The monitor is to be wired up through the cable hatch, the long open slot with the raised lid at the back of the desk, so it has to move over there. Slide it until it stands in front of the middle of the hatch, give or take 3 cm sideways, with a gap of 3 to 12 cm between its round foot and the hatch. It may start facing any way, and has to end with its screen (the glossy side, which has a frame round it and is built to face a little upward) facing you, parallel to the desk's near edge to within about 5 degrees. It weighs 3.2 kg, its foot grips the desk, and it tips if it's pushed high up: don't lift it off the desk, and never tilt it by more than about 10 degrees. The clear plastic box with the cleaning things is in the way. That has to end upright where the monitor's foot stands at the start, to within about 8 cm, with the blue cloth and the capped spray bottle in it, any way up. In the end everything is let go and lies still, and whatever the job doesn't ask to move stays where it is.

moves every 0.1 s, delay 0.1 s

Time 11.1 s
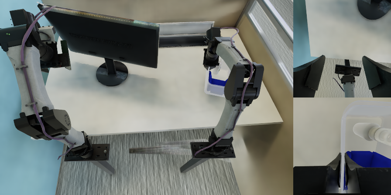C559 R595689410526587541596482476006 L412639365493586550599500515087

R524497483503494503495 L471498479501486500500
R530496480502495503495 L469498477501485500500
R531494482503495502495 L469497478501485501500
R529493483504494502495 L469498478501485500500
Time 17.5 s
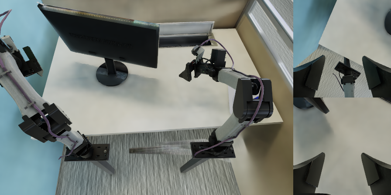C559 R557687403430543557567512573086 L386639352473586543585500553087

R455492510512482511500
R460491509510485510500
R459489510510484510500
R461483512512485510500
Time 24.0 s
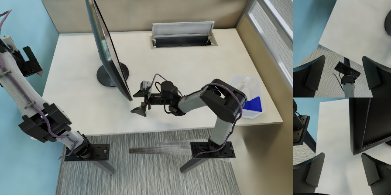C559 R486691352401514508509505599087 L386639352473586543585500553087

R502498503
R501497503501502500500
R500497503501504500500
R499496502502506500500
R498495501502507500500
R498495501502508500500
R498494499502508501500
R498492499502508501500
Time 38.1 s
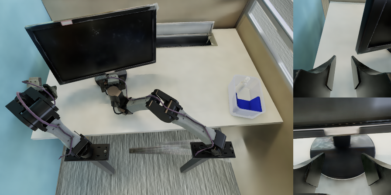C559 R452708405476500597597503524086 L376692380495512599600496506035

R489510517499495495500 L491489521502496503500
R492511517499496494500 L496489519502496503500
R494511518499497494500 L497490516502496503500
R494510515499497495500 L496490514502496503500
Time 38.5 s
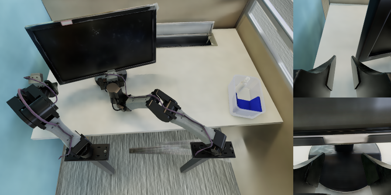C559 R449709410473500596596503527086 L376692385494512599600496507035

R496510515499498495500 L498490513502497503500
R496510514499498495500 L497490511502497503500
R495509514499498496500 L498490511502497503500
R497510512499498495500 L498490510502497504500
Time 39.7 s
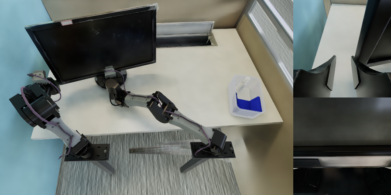C559 R445711418472500596596500528079 L378691389491513599599498510035

R502503506499500498460 L498493502
R495501502499497501460 L499495501
R495501502499496501460 L499496500
R495501502499496501460 L500497500
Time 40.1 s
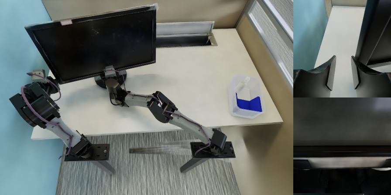C559 R447712419474501597597497526053 L377690389490511599599499510035

R495501502499497501490 L500498499
R495501502499497501490 L500498499
R495501502499496501490 L500498499
R495501502499496501490
R495501502499496501490 L502498500
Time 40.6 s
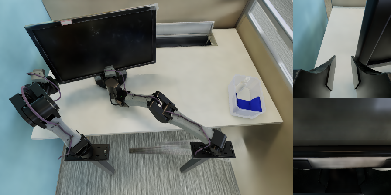C559 R447712419475501597597497525053 L377690389490511599599499510035

R495501502499496501490 L502499500
R495501502499496501490
R495501502499496501490
R495501502499496501490
R495501502499496501490
R495501502499496501490
R495501502499496501490
R495501502499496501490
R502495506500499500490 L512500503500505499500
R509489511502502499490 L523501507500509498500
R513484514502504498490 L529502507500512497500
R518480518503506497490 L536503509500515496500
R521477520504506496490 L541503509500517495500
R523474522504507495490 L546503510500519495500
R525472524505508495490 L549503511500520494500
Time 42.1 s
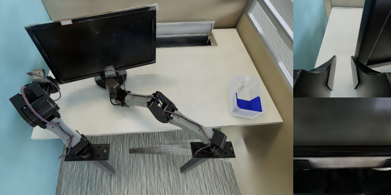C559 R447712419474501597597497526053 L377689390490511599600499510034

R528470525505509495490 L552503511500521494500
R530469526505509494490 L555503511500522494500
R533467527505510494490 L559503512500523493500
R536467527505510494490 L562503512500523493500
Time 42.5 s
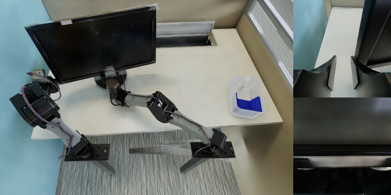C559 R447712419474500596596497526052 L377689390490511599599499510033

R539467527504511494490 L565503512500523494500
R543467528504511494490 L569504512500523494500
R546468528504512494490 L571505512500524494500
R548467528504513495490 L573506513499525494500
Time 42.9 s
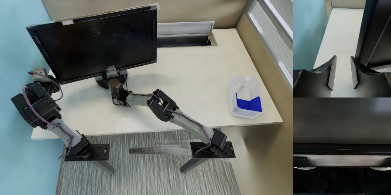C559 R449712419471499596596497529052 L379688390489510599599499511032

R550467528505514495490 L574507513499525493500
R550467528505514495490 L575507512499525493500
R551467527505515495490 L576508511498524493500
R547467526505515495490 L571509509498524493500
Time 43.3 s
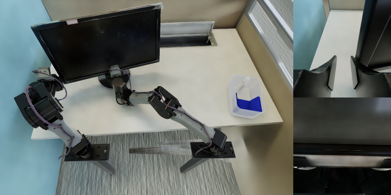C559 R453712421470499595595497530052 L383687392489508599599500511032

R547467525505515495490 L571509509498525493500
R548467525505516495490 L572510509498526493500
R551467525505516495490 L575510509498526493500
R547467524505516495490 L571510508498525493500
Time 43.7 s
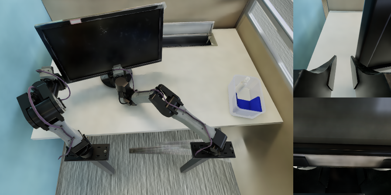C559 R456712421469499595595497531052 L386687393489508599599501511032

R548467524505516495490 L572510508497525493500
R550467524505516495490 L573510507497525493500
R553467524505516495490 L576510508497526493500
R549467524505516495490 L572510507497526493500
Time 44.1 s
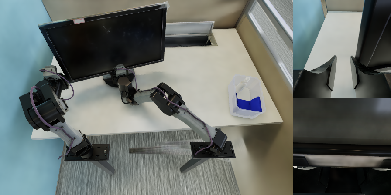C559 R460712422469499595595497531052 L390687394488508599599501512032

R549467524505517495490 L571510507497526493500
R549467523505516495490 L572510506497525493500
R553467523505516495490 L575510507497525493500
R550467523505517495490 L572510507498525493500
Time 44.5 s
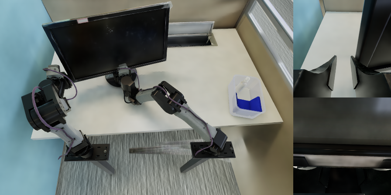C559 R463712423469499595595498531052 L393686394489508599599501511032

R549467523506517495490 L571511506497525493500
R549467522506517495490 L571511505497525493500
R553467522506516495490 L574510506497526494500
R551467522506517495490 L572511506497526494500
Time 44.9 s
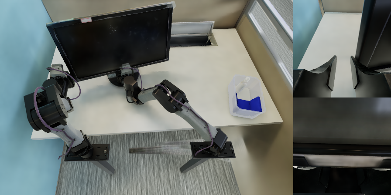C559 R468712424469499595595498531052 L397686395488507599599501512032

R500500500500500500490 L500500500500500500500
R500500500500500500490 L500500500500500500500
R501498502 L502500501
R501498502 L505501502
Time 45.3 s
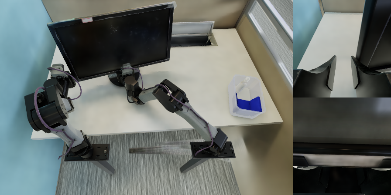C559 R468712424469499595595498531052 L398686395488507599599501512034

R501498502 L503501501
R501498502500501500519 L503500501
R501498502500501500519 L503500501
R501498502500501500517 L503501501
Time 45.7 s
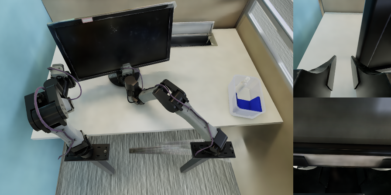C559 R468712424469499595595498531061 L398686395488507599599501512034

R501498502 L503501501
R501498501 L503501501
R501498501 L502500501
R501498501 L502500501
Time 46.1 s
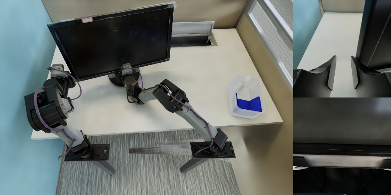C559 R468712424470499595595498530070 L398686395488507599599501512034

R500497501500501500500 L502500501
R499497501499502500500 L502500501
R499497501498503500500 L502501501
R498496501498503501500 L502500501
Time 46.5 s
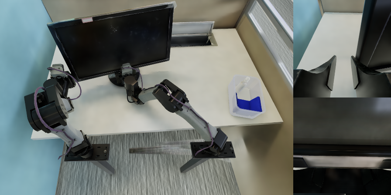C559 R468712424471500596596498529070 L398686395489507599599501511034

R498497501 L502501501
R497496501 L502500501
R497496501499501500460 L502500501
R497496501499500500460 L502500501
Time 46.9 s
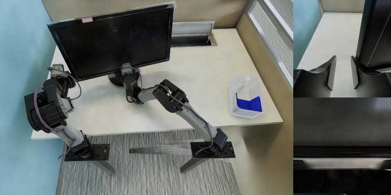C559 R468712424472501596596498528062 L398686395489507599599501511034

R500496502500501501460
R499496501500500501460 L502501501
R499496502500500501460 L502501501
R499496501500500500460 L502501501
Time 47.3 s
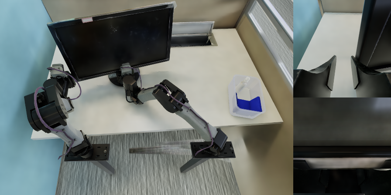C559 R468712424473501596596498527052 L398686395489507599599501511034

R489485495501497503490 L509505503499504499500
R480475489503494506490 L517510505498508498500
R472465484504492509490 L523514506497511496500
R465455479506490512490 L529513507497514496500
R458445473507488514490 L535511507497516496500
R459446474507488514490 L534511506497516495500
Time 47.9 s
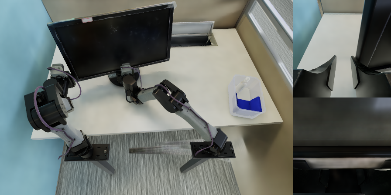C559 R468712424473501596596498527052 L398686396489507599599501511033

R460446475507488514490 L534511506497515495500
R460446475507488514490 L534511506497515495500
R460446475507488514490 L534512506497515495500
R460446475507488514490 L534512506497515495500
R460447475507488514490 L534512506497515495500
R457443472507487515490 L537511506497517495500
R458444473507487515490 L537511506497517495500
R459444474507487515490 L537511506497516495500
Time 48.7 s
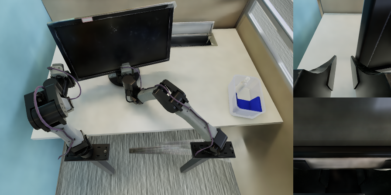C559 R468712424473502596596498527052 L397686396489506599599501511033

R459444473507487515490 L537512505497516495500
R459444473508487515490 L537512505497516495500
R459444473507487515490 L537512505497516495500
R459444473507487515490 L537512505497516495500
R459444473508487515490 L537512505497516495500
R459444473508487515490 L537512505497516495500
R459444473507487515490 L537512505497516495500
R459444473507487515490 L537512505497516495500
R459444473508487515490 L537512505497516495500
R459444473507487515490 L537512505497516495500
R459444473507487515490 L537512505497516495500
R500500500500500500490 L500500500500500500500
hold
R497498498
R497497498 L502501501
R495487497502500502490 L513507503498505498500
R493476497504500502490 L524514506496510496500
R491468495506501503490 L531513508496513495500
R488460493507501504490 L538511509497516495500
R488459492507503504490 L539512514497520495500
R487457492507505504490 L539513520496523494500
R486458492507507504490 L539514524496525494500
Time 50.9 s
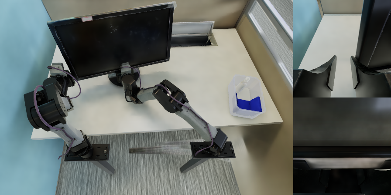C559 R468712424475503597597499525052 L397685398490506599599502510032

R487459492508508504490 L540516524495527493500
R487460491509508504490 L542519522494528493500
R487461491509508504490 L544521521493529492500
R487461491509508503490 L546521521493529492500
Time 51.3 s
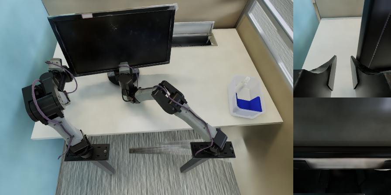C559 R467712424483504598599499517052 L394684405497504600600504503032

R487461490509508503490 L548521521493529492500
R488461490508509503490 L550522520492529492500
R487461489508509502490 L550523519492529491500
R491470492507505501490 L541522509492521492500
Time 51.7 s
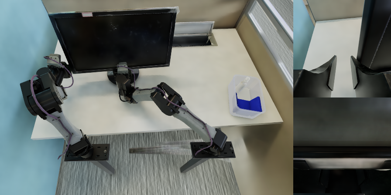C559 R467712425491503600600500509052 L392684413506505600600505494032

R495478494506501501490 L534523498492514492500
R496481495505499501490 L531522492492510493500
R497485496505499500490 L526523490492508493500
R499488497504499500490 L521523489493506493500
R499490497504498500490 L518523487493505494500
R500492498504498500490 L515522487493504494500
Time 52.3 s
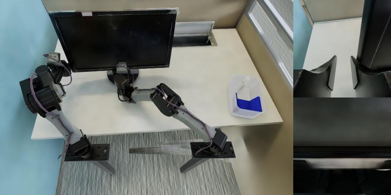C559 R467712425493503600600499507052 L392685415509505600600504491032

R501494499503498500490 L512521487493503495500
R501495499503498500490 L510519487494502495500
R502497500503498500490 L507519487494501496500
R503499501502497500490 L504518486494499496500
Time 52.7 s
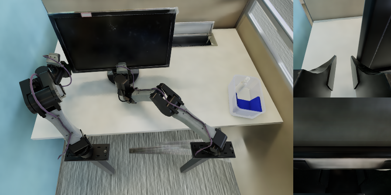C559 R467712425493503600600499507052 L392685414509506599600503491033

R502499501502497500490 L504518486494499496500
R502499501 L504518487494499496500
R502498501 L503517488494499497500
R502498501 L503517489494499497500
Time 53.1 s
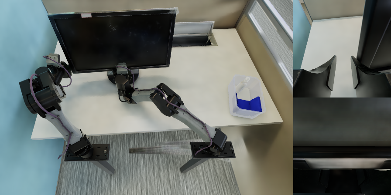C559 R467712425492502600600498508052 L392686413509506599600503491033

R502498501 L503516489494499497500
R502498501 L503516489494499497500
R502498501 L503514491495499497500
R502498501 L502513493495499497500
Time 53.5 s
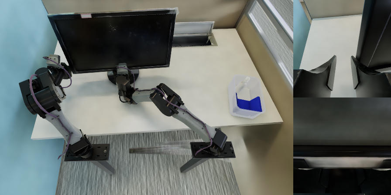C559 R467712425491501600600499509052 L392687412509507599600502491033

R502499501 L502511496496499498500
R502499501 L502509498497500498500
R501499501 L501507499
L501505499
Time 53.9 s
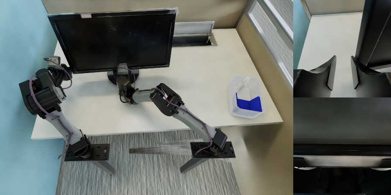C559 R467712425490500599599500510052 L393689410508509599600500492034

R502499501 L501505499
L501504500
L501503500
hold
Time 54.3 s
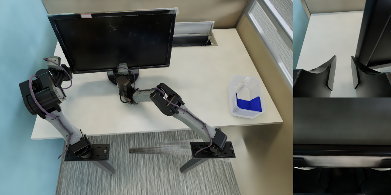C559 R467712425489501599599500511052 L393689410508510599600499492034

hold
R506493504500505498490 L514501502500505499500
R512488507501509496490 L527502503500510498500
R518483511502510495490 L534502503499513497500
R523479514503512494490 L542502504499515497500
R526476516503513493490 L547502504499517496500
R528473516503514493490 L551502504499519496500
R530471517504515492490 L554502504499520495500
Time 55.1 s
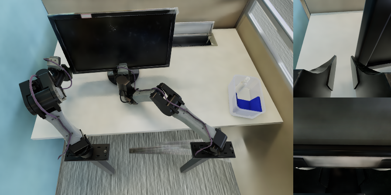C559 R467712425489501599599499511052 L393689410508510599600499492033

R532469518504516492490 L558502504499522495500
R535468519504516492490 L561502504499522495500
R538467520504517491490 L565502503499523495500
R541467519504516491490 L567502503499523495500
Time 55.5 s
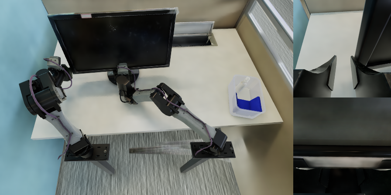C559 R467712425489501599599499511052 L393690410508511599600499492032

R544468519505516492490 L570501503499523495500
R547468519505516492490 L573500504500523495500
R547467519505516492490 L573498504500523495500
R548467518506516493490 L573496504501522495500
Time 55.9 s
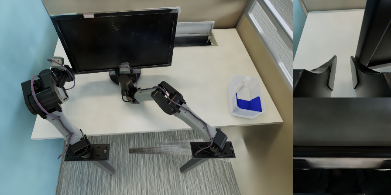C559 R470712425489502599599498511052 L396691410508512599600499492032

R548467518506516493490 L573494504501522495500
R548467517506516494490 L572492504502522495500
R547467517506516494490 L572491504503522495500
R547467516506516494490 L571489505503522496500
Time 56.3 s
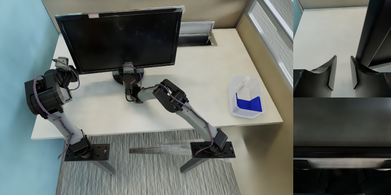C559 R476712426488502599599497512052 L402693410509514599600498491031

R547467516507517494490 L570487505504521496500
R547467516507517495490 L570485505505521496500
R546467515507516495490 L569484504505521497500
R546467515507516496490 L570483504506521497500
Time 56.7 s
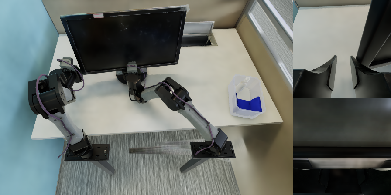C559 R481712427488503599599496512053 L408694410509515598600497491031

R546467515507516496490 L569482505506521497500
R545467515508516496490 L568480505507521497500
R545467515508516496490 L568479505507521497500
R545466515508516496490 L568478505507521497500
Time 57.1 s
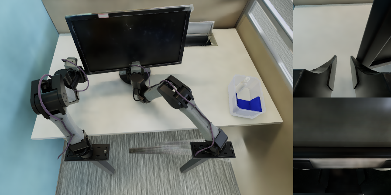C559 R486712427487503599599496513053 L413694410510517598600496491031

R546466514508516497490 L568477506508521498500
R545466514508516497490 L568476506508521498500
R545467514509516497490 L567475506509520498500
R544466514509516497490 L566474505509520498500
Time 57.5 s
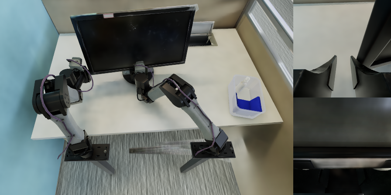C559 R492712427487503599599496513053 L419695410510518598599496490031

R544466514509516497490 L566473505510520498500
R544466514509516497490 L566472505510520498500
R544466514509516498490 L566472506511520498500
R544466514509516498490 L566471506511520498500
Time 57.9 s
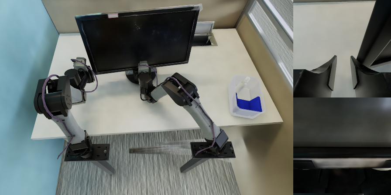C559 R497712427487504599599495513053 L424695410510518598599496491031

R544466514509516498490 L566470506511520498500
R545466514509516498490 L566470506511520498500
R545466514510516498490 L566469506511520498500
R545466514510516498490 L566468506512520498500
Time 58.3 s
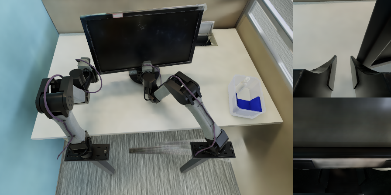C559 R502712427487504599599495513053 L429696410510519598599496491031

R500500500500500500490 L500500500500500500500
R500500500 L500500500
R500499501 L495499500
R503498503 L496498501
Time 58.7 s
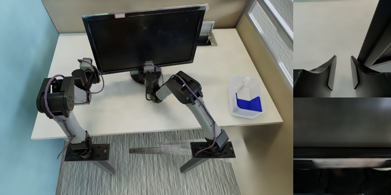C559 R504712427487504599599495514053 L431697409510520597599496491033

R503498503 L496496502
R503498503 L496495503
R503498503 L496495503
R503498503 L496495503
